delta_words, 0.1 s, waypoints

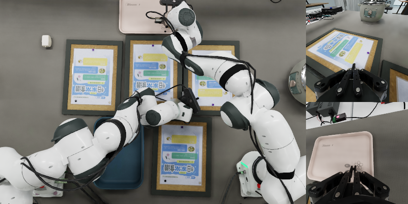R 61 1235 543, -22 91 35, 97 22 4, 9. L 229 1240 129, 65 70 30, 42 0 -91, 0. Camera 1267, 0 100 9, 100 0 0

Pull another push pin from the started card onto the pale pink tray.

R right 1 near 2 tipright 1 close 9 L left 2 down 8 near 1 tipnear 1 tipleft 1 open 1
